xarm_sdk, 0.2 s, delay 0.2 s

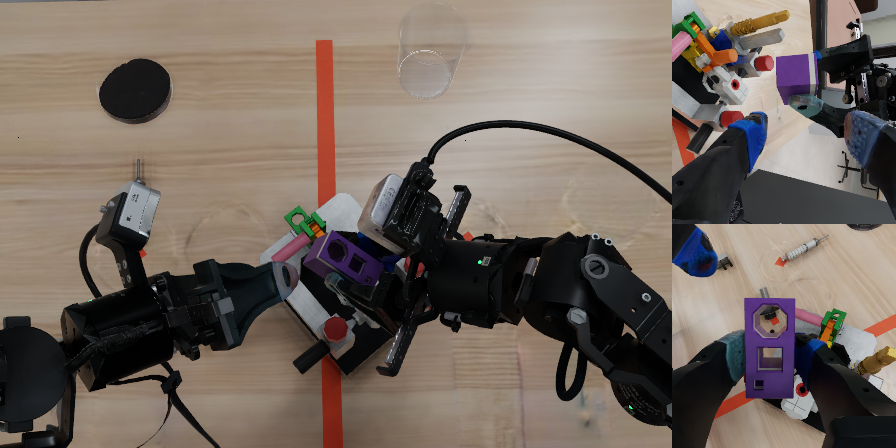R 289 -14 199, 27 78 -57, 88 -44 -18, 26. L 270 38 235, 39 -81 -44, -13 -52 85, 48. Camera 129 -4 816, 30 -1 -95, -4 -100 0
right.set_servo_cartesian([288.8, -14.3, 199.2, -162.1, -53.2, 49.3])
right.set_gripper_position(233)
left.set_servo_cartesian([270.3, 38.5, 235.0, 117.3, -17.6, 16.5])
left.set_gripper_position(430)

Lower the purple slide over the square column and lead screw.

right.set_servo_cartesian([312.7, -34.1, 206.3, -170.0, -43.1, 45.7])
right.set_gripper_position(0)
left.set_servo_cartesian([260.4, 56.6, 226.1, 116.8, -33.5, 16.6])
left.set_gripper_position(631)
